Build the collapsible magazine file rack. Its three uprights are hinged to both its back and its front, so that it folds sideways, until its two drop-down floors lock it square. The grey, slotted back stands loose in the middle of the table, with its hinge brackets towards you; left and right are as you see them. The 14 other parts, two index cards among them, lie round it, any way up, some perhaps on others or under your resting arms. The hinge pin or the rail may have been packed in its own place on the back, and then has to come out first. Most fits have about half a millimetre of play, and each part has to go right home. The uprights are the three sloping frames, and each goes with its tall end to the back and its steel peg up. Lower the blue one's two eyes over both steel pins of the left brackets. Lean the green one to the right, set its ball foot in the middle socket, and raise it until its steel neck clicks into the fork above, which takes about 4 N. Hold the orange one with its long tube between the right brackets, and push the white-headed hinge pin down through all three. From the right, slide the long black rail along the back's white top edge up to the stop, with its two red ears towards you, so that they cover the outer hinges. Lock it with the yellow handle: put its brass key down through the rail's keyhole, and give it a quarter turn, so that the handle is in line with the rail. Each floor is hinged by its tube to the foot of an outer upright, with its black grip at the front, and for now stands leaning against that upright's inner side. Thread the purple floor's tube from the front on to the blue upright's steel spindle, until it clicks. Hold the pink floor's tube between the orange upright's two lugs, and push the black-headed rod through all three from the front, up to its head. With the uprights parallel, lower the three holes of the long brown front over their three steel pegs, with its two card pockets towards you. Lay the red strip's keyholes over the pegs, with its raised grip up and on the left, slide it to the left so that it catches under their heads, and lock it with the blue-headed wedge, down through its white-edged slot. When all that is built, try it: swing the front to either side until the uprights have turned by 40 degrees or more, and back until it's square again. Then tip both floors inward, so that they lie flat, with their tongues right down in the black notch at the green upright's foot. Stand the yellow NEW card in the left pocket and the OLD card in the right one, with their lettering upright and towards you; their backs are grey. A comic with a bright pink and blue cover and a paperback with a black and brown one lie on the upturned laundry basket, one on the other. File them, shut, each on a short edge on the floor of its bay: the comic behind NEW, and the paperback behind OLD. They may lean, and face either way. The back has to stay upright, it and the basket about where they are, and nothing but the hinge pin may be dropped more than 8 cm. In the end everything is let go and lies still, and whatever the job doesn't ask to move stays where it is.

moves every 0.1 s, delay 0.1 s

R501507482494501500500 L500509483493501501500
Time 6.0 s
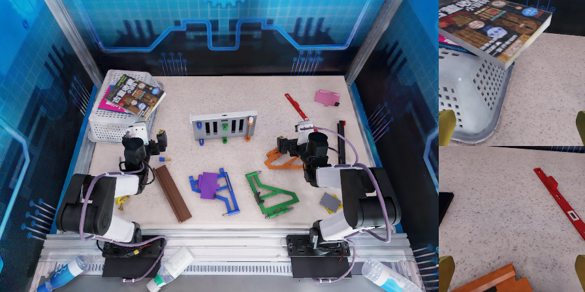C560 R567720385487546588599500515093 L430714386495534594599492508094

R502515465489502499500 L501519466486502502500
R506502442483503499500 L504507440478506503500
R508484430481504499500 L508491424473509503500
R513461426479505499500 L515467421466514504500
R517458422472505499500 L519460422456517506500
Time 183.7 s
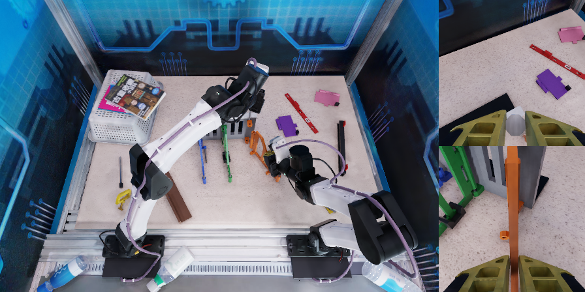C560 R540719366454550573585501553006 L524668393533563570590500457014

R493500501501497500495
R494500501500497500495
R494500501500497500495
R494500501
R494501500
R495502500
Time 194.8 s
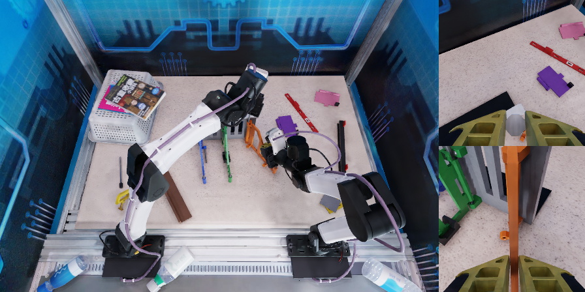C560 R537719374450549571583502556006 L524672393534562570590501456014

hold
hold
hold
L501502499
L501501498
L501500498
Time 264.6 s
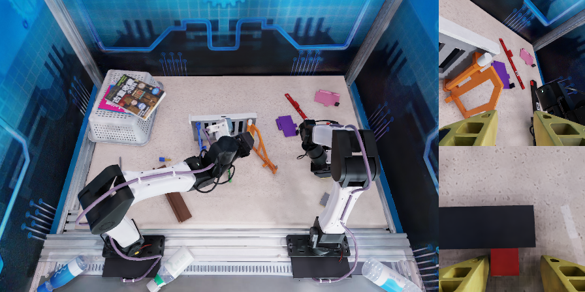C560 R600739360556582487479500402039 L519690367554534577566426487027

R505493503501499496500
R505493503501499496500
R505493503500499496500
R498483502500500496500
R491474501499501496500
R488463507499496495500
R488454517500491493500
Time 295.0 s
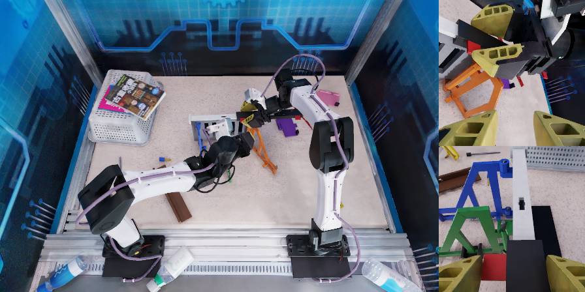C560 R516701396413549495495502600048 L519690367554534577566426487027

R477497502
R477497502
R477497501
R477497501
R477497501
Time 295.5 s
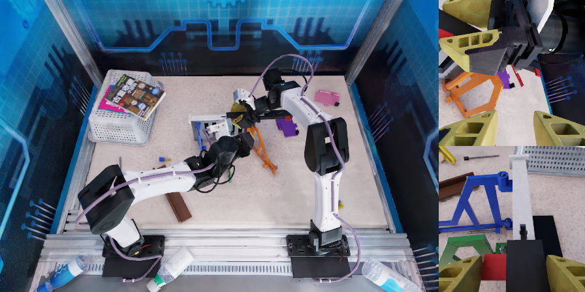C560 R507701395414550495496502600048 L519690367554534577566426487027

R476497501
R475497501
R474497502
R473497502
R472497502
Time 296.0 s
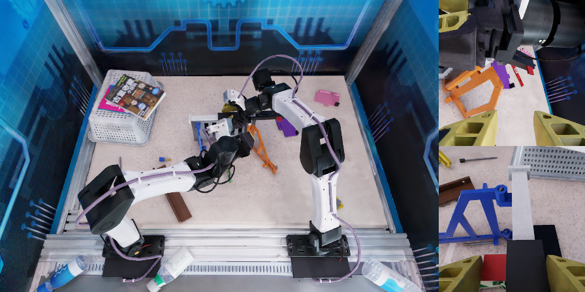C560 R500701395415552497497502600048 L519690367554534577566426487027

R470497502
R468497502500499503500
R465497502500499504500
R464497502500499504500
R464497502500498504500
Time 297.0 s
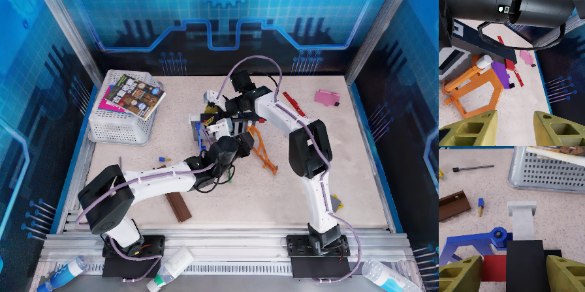C560 R482701394416554498499502600048 L519690367554534577566426487027

R468499499500496505500
R474499499500496505500
R479499499500496505500
R484499499500496505500
R485499500500496504500
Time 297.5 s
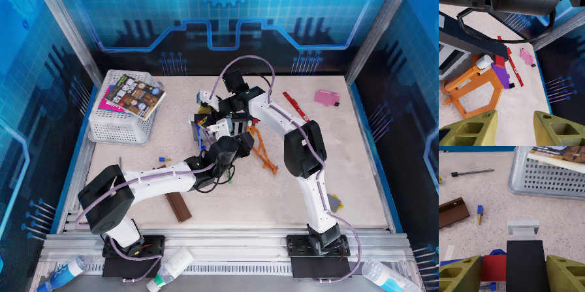C560 R479701394415553498499502600048 L519690367554534577566426487027

R485499500500496504500
R485499500500496505500
R486499499500496504500
R487499500501496504500
R487499500501496504500
R487499500501496504500
R487499499501496504500
R487499499501496504500
R489499500501497504500
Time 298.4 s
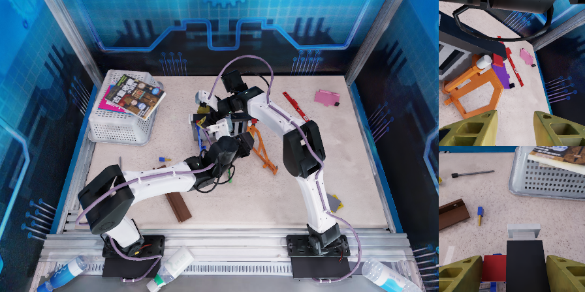C560 R478701394415553497498502600048 L519690367554534577566426487027

R489499500501497504500
R489499500501497504500
R490499500501497504500
R490499500501497504500
R490499500501497504500
R489499500501497504500
R489499500501497504500
R491499500501497504500
R492499500501497504500
R493499500501497504500
R493499500501497504500
R493499500501497504500
R491499500501497504500
R490499500501497504500
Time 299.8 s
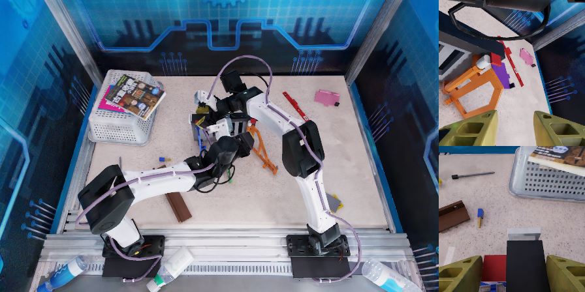C560 R477701394415553497498502600048 L519690367554534577566426487027

R490499500501497503500
R491499500501497503500
R491499500501497502500
R492499500501498502500
R492499500501498502500
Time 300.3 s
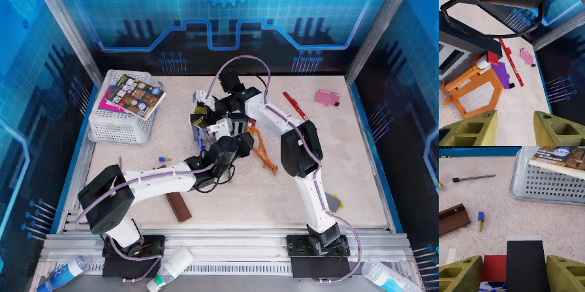C560 R475701394415552496498503600048 L519690367554534577566426487027

R492499500502498502500
R492499500502498502500
R492499500502498502500
R492499500502498502500
R493499500502498502500
R492499500502498502500
R492499500502498502500
R493499500502498502520 L487512492495506509500
R493499500502498502520 L474524483490512517500
R495502502502499501512 L450531470484518525500
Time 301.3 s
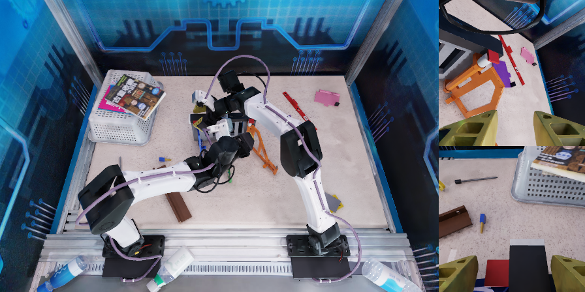C560 R473699392413550494494503600067 L518692366555539574569429486027

R502506507 L428530462480521530500
R506508512501503499500 L415524459480522531514
R507508512501503498500 L412524454479524531514
R510501511499504497500 L411529451478525532508
R513495509498505495500 L410533449476525532500
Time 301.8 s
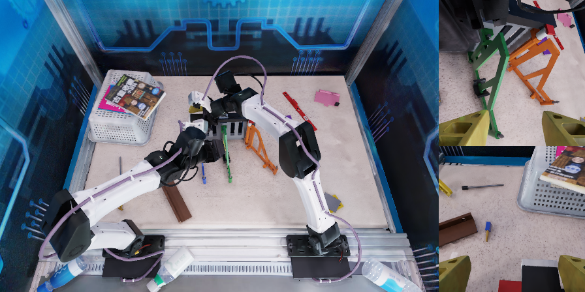C560 R471697391412548493492501600067 L483696357547570553587455483041

R515488508497505494500 L410533447476525532500
R517486507495505493500 L412527447476525530500
R522484506496504494500 L412520449477525529500
R526486504496502495500 L411515451478524528500
R544497502494500495500 L410515450476524527500
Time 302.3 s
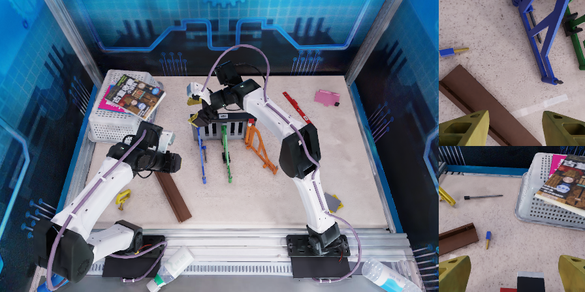C560 R472686390412547491491501600067 L445705346521594526596485475041

R563499504493499496500 L412515448475524526500
R584501509493501497500 L417517452475521523500
R596499510494502498500 L421519457475517520500
R598498507495503499500 L438521464479512514500
R593498503495503500500 L454524469482509509500
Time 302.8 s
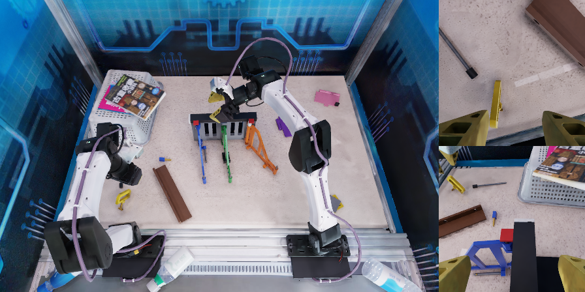C560 R497688397412546490493508599067 L415711338499600506594503466041

R580501499495504499500 L478526474486507504500
R569503496494504498500 L493527480490504501500
R551502493494503498500 L500518486493503499500
R539502491494503498500 L501510489495501499500
R526501491495502498500 L501505490496500499500
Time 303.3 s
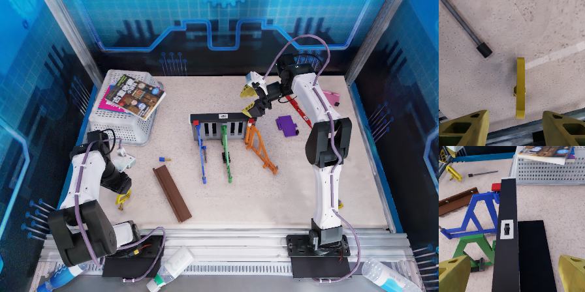C560 R520688401411545494498509600067 L410718334495600499592504461041

R519501491496501498500 L501505488495500499500
R516501491495501498500 L502505487494500499500
R515501491495502498500 L502504486494500499500
R515501492495502497500 L502504486494500499500
R515501493495502497500 L502504486494500498500
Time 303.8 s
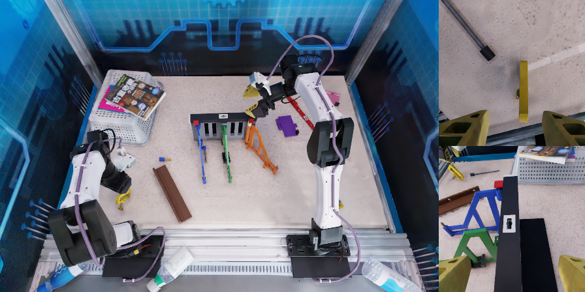C560 R520688400411544494497508600067 L409718334495600500592504461041

R515500493495502497500 L502504486494500498500
R515500493495503497500 L502504486494500498500
R515500494495503497500 L502504486494499498500
R515500494496503497500 L502504486494499498500
R515500494496503497500 L503504487494499499500
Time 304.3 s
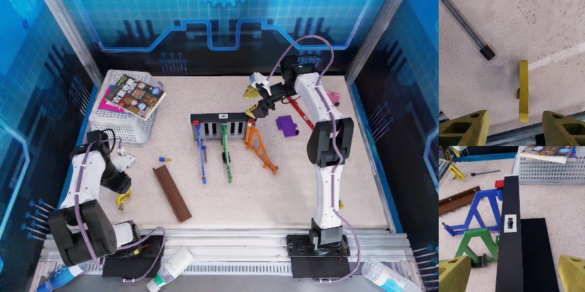C560 R520688400411544493497509600067 L409718334495600499592504461041

R515500494496503497500 L503504488494500499500
R515500494496503497500 L503503488494500499500
R515500494496502497500 L503503488495499498500
R515500494496503497500 L503503488495499498500
R515500494496503497500 L503503488495500498500
R515500494496503497500 L503503488495500498500
R515499495496503497500 L503503488495499498500
R515499495496503497500 L503503488495499498500
R515499495496503497500 L503503488495499498500
R515499495496503497500 L503503488495499498500
R515499495496503497500 L503503488495499498500
R514499494496502497500 L503503488495499499500
R510499494497501498500 L503502489495499499500
R505500495 L502501491496499499500
R502501496 L502500492496500499500
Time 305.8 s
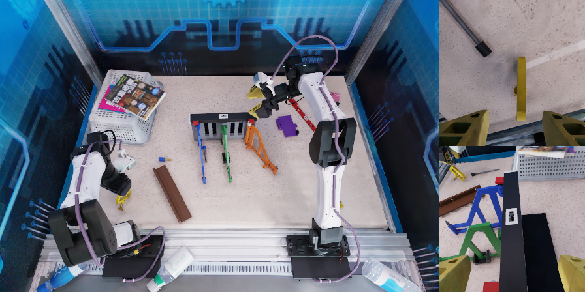C560 R523688399411545494499513599067 L409719333495600497592503461041

R502500497 L502500493496500499500
R502500497 L502500493497499499500
R501500497 L502500493497499499500
R501500498 L502500493497500499500
R501500498 L502500493497500499500
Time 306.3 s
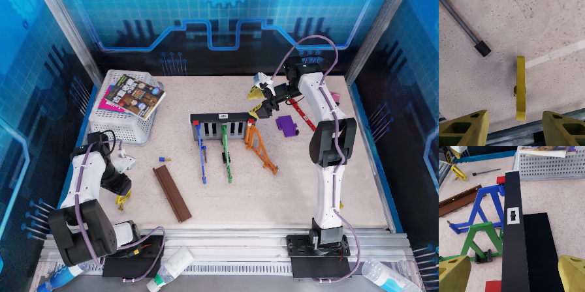C560 R523688399411545493499513599067 L409719333495600497592503461041

R501500498 L501507491496500499500
R501500498 L500514490496500498500
R501500498 L500521490497500498500
R501500498 L499523495
R501500498 L499522500
L499520503
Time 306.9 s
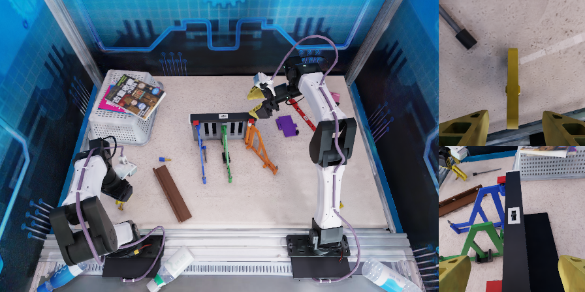C560 R523688399411545493499513599067 L410726328497600492592500461041

L499513505
R501502499 L499507505
R501503500 L499502505
R501502500 L500501503
R501502500
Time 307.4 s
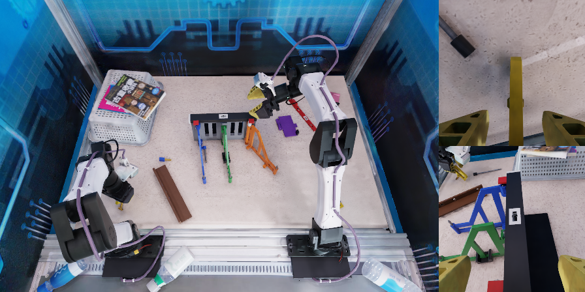C560 R524688398411545493499513599067 L409729329496600494592501461041

R501502500
R501502500
R501502500
R501502500
R501502500
R501502500
R501502500
hold
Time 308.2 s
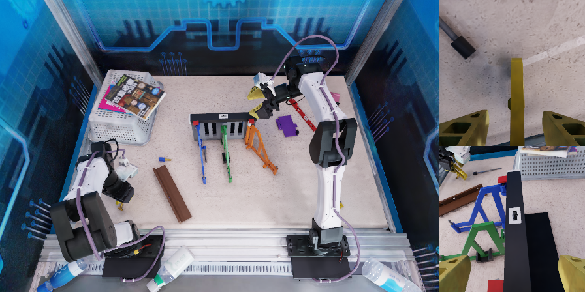C560 R524688398411546493499513599067 L409729329497600494592501461041

hold
hold
hold
hold
L500500500500500500460
L500500500500500500460
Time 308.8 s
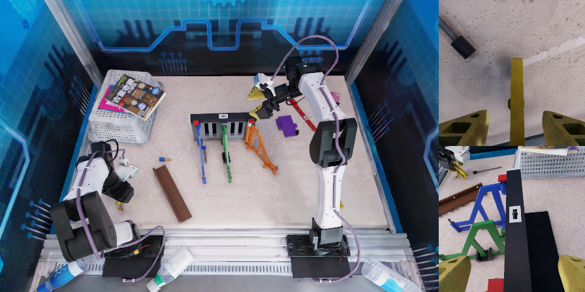C560 R524688398411546493499513599067 L409729329497600494592501461014

L500500500500500500482
L500500500500500500493
L500500500500500500493
L500500500500500500493
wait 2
L501488496498500499493
L503475493497500499493
L505462494497497499493
L506453497499494499493
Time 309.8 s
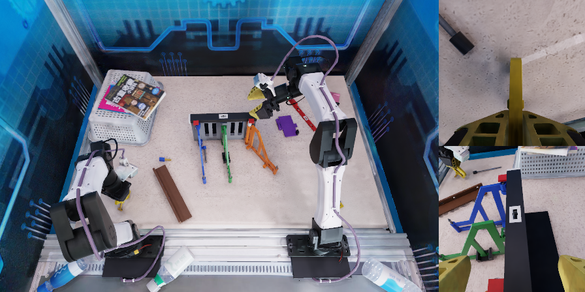C560 R524688398411546493499513599067 L409726329497600492592499461009

L520448509503491501493
L534448518506488501493
L550449531510487502493
L555449539514485503493
L559451543516484502493
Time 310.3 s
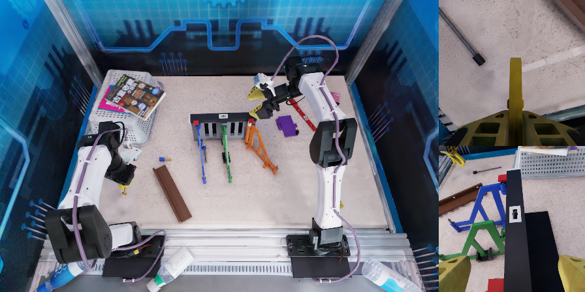C560 R524688398411546493499513599067 L425705343496600507594506466009

L560455546517483502493
L558458547517482503493
L558458548519482503493
L558457549521482502493
L559456550523482501493
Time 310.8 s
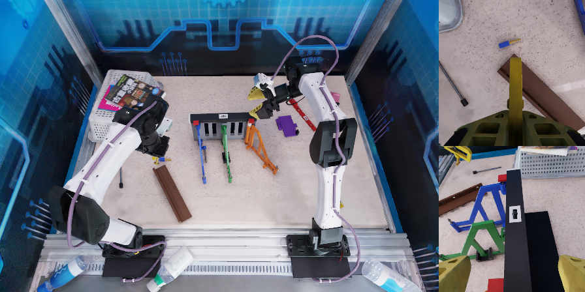C560 R524688398411546493499513599067 L451692360495597524596511475009

L562456552525482499493
L564456554527482497493
L566459554529482493493
L569462555531483490493
L569471553532484487493
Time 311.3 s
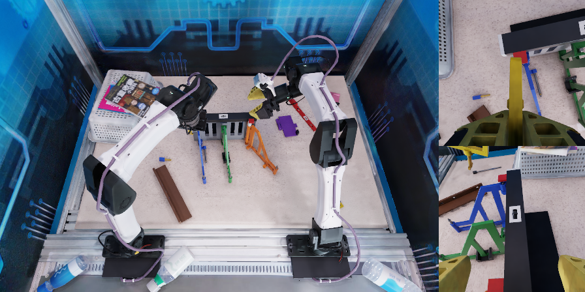C560 R524688398411546493499513599067 L482680380495586551599510492009

L570477553532486486493
L555491543526489488493
L544500535521491490493
L524504522515493492493
L513506514511495495493
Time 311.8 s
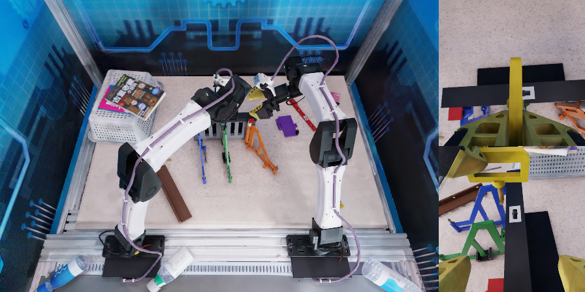C560 R524688398411546493499513599067 L499684391499576565600502500009

L507503509509496496493
L506493507509496496493
L506489506508497496493
L504489503506497497493
L504489502506497497493
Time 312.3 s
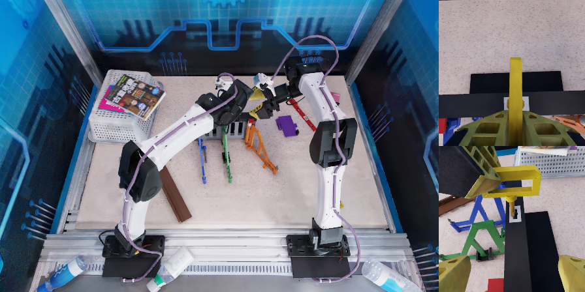C560 R524688398411546493499513599067 L500687393498574567600501501009

L504489502506497497493
L504489502506497497493
L504489502506497498493
L504489502506497498493
L503489502506498498493
L503489503505498498493
L503489503505498498493
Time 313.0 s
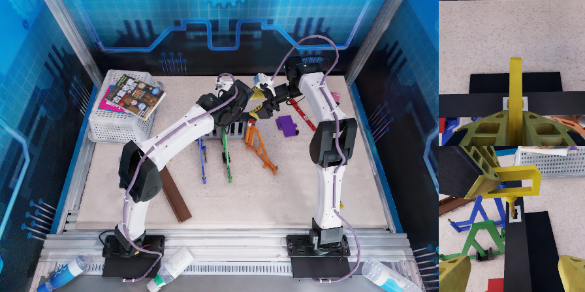C560 R524688398411546493499513599067 L501687393498574567600501502009

L503489503505498498493
L502489503505498498493
L502489503505498498493
L502489503505498498493
L502489503505498498493
L503489503505498498493
L502490502505498498493
L502491501504499498493
L502492501503499498493
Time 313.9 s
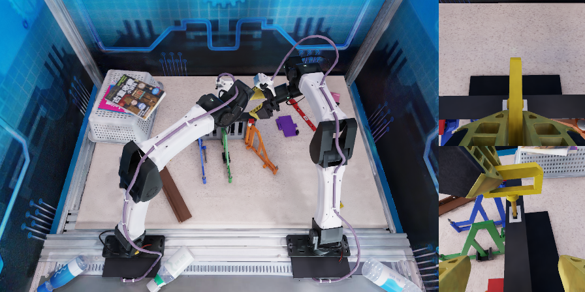C560 R524688398411546493499513599067 L501687393498573569600500503009

L501493500
L501493500
L501493500
L501493500
L501494499
L500496499
L500498499
L499499498
L499497498
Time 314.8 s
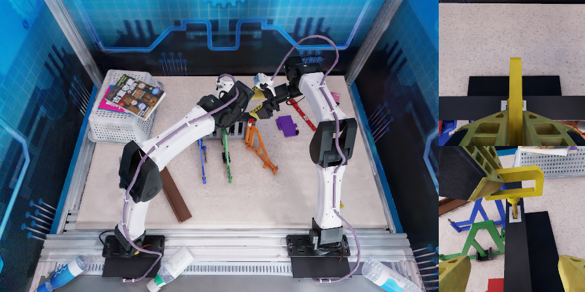C560 R524688398411546493499513599067 L501688393497573569600500504009

L499496498502499499493
L499494499
L499491499
L499491499
L499491499
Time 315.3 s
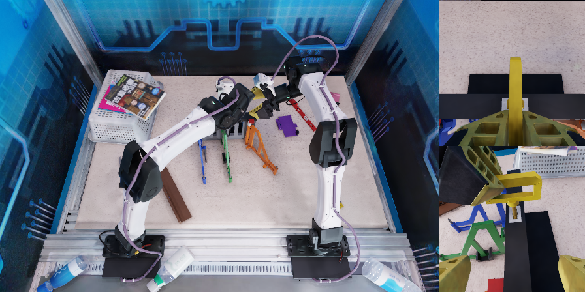C560 R524688398411546493499513599067 L501689393497572569600500504009

L499491499
L499491499
L499491499
L499492499
L499492499
L500494499
L500495499
L500495499
L500495499
L500495499
L500495499
L500495499
L500495499
L499496500
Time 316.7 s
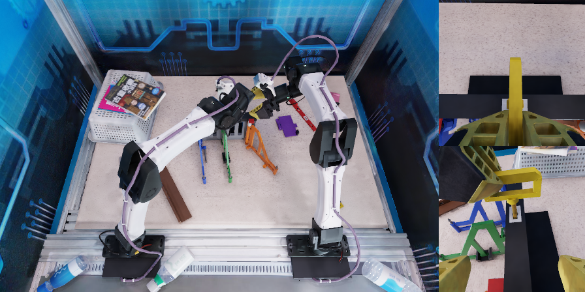C560 R524688398411546493499513599067 L501688393497572570600500504009

L499498500
hold
hold
hold
L500503501
L501506502501501499493
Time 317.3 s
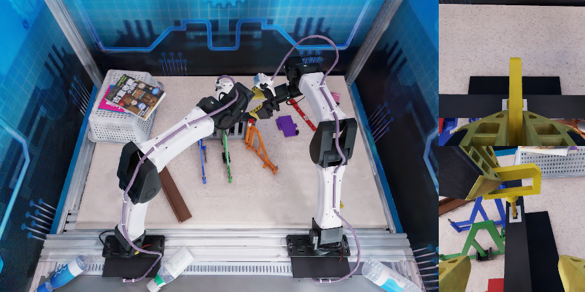C560 R524688398411546493499513599067 L501687393497571570600499504009

L501506502
L501507502
L502506502
L501504502
L501505502
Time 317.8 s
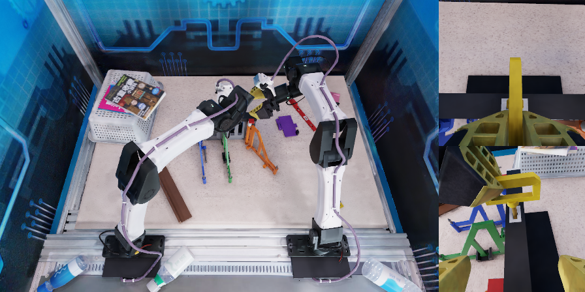C560 R524688398411546493499513599067 L501690393498571570600499504009

L501506501
L501505501
L501506501499501500493
L501506500
L501506500498501501493
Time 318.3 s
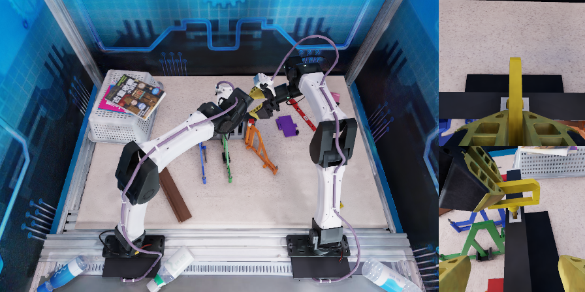C560 R524688398411546493499513599067 L501692393498571570600499504009

L501509500
L501510499497501501493
L501510499497501501493
L501513499497502501493
L502516498496502502493
L501515498496502502493
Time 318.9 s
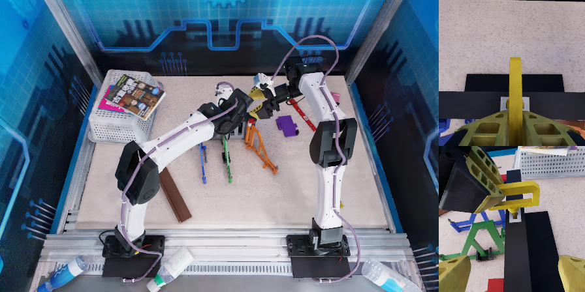C560 R524688398411546493499513599067 L501693393498571570600499504009

L501515498495502502493
L502518497495502502493
L501520497495502502493
L501522497495502502493
L501522497495502502493
L501522497494502503493
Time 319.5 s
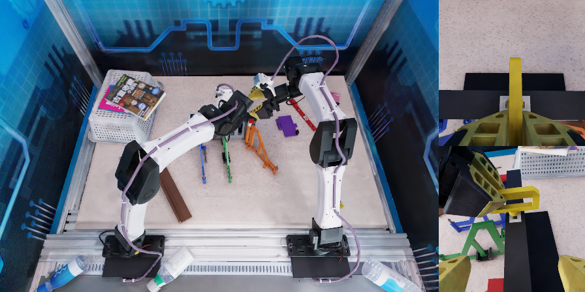C560 R524688398411546493499513599067 L501695393498571570600499504009

L501520497494502502493
L501519497494502503493
L501519497494502503493
L501518497494502502493
L501519497494502503493
L501518497494502502493
L501519497494502503493
L501519497494502503493
L501518497494502502493
L501518497494502502493
L500519497494502503493
L501519497494502503493
L501518497494502502493
L501518497494502502493
L501518497495502503493
L501519497494502503493
L501519497494502503493
L501518497494502502493
L501518497494502502493
L501518497494502503493
L501518497495502503493
L501518497494502502493
L501518497494502503493
L501518497494502503493
L501518497494502503493
L501521496494502502493
L501525494493502502493
L501524495493502503493
L501523495493502503493
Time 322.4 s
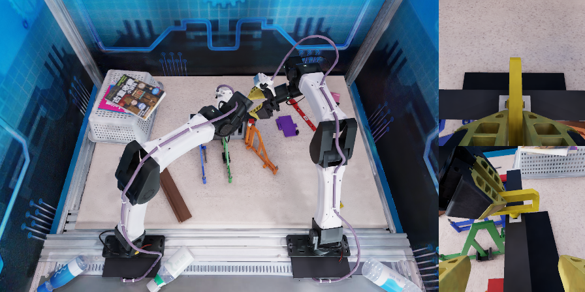C560 R524688398411546493499513599067 L501696393498571570600499504009

L504521496494512502493
L507520497494522502493
L507519496494529502493
L507518495494533502493
L507517494494534501493
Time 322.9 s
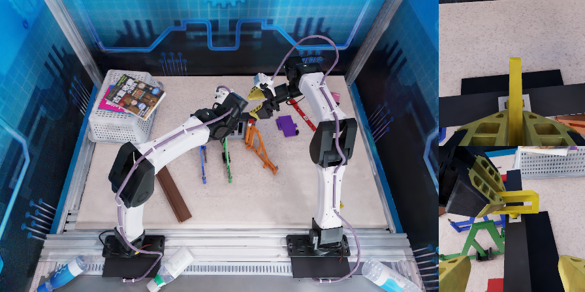C560 R524688398411546493499513599067 L500696392511570571599500484009

L506516494494534501493
L506516494494534502493
L505515493495533502493
L505514493495533501493
L504513493495533501493
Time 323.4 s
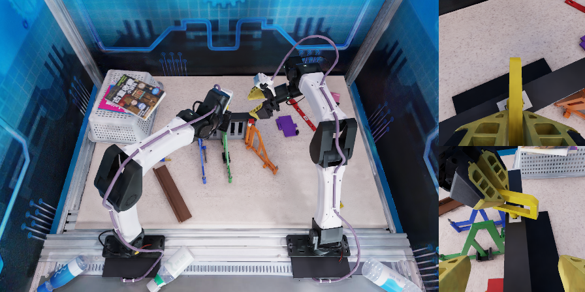C560 R524688398411546493499513599067 L498696393533571563589500454009

L503513492495533501493
L503513492495533501493
L502513491495533501493
L501513491495532501493
L501513491495532501493
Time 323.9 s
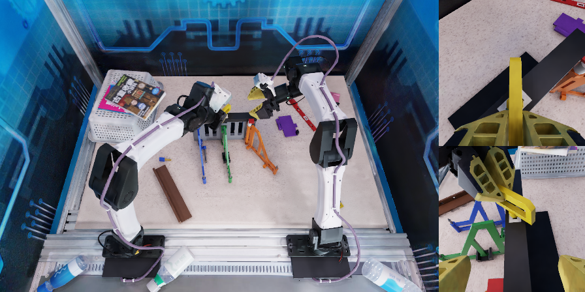C560 R524688398411546493499513599067 L497696393551570550569501428009

L501513492494532501493
L500513492493532501493
L499512491493532501493
L499512491493531500493
L498512491494531500493
